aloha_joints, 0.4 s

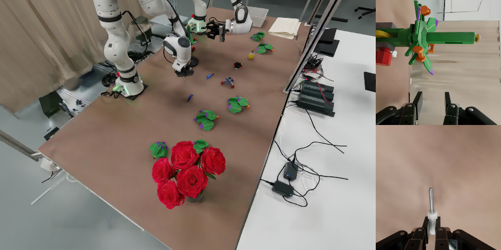R joints 29 5 10 -155 48 152 46, 265 -254 46, -24 28 -93, -78 -63 1, 14. L joints -49 37 18 -99 -58 63 58, 244 96 228, -95 -27 -14, -13 -6 99, 36. Camera 859 -1159 866, -32 51 -80, 86 50 -3
[-0.861, 0.643, 0.318, -1.736, -1.011, 1.105, 1.021, 0.41, 0.506, 0.089, 0.168, -2.711, 0.837, 2.654, 0.804, 0.15]

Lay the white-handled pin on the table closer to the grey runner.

[-0.861, 0.643, 0.318, -1.736, -1.011, 1.105, 1.021, 0.41, 0.503, 0.095, 0.175, -2.699, 0.867, 2.644, 0.775, 0.00]
